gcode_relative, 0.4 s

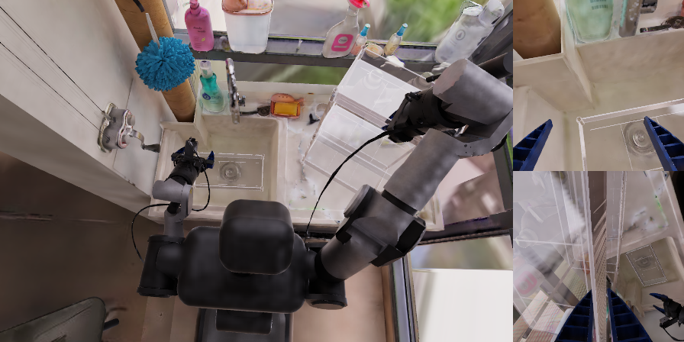R 366 -347 530, 29 7 -95, -85 48 -23, 14. L 433 222 81, 79 -11 -61, -14 -99 -1, 102. Camera -2 -22 1209, 31 0 -95, 6 -100 2

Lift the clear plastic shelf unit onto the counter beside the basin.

T1 G91 G1 X6.2 Y-1.9 Z-7.8 A-0.1 B1.0 C0.1 S0.0
